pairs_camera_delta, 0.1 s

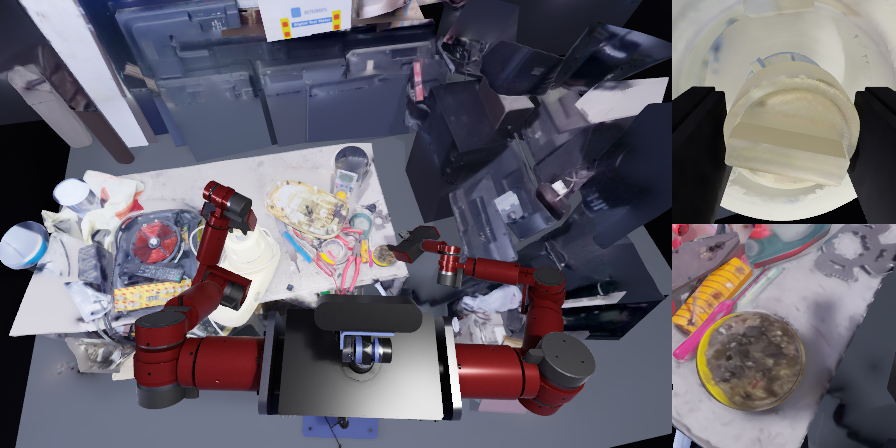R 233 63 1363, -42 -5 91, 74 -60 31, 73. L -329 17 1234, 1 38 93, 98 16 -7, 37. Camera 1392, 1 -46 -89

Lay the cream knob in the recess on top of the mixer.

R: position x=+0 y=+0 z=+0 rotation rx=+0.0 ry=+0.0 rz=+0.1 grip=-1 | L: position x=-1 y=+6 z=+9 rotation rx=-0.1 ry=+0.0 rz=+0.1 grip=-37
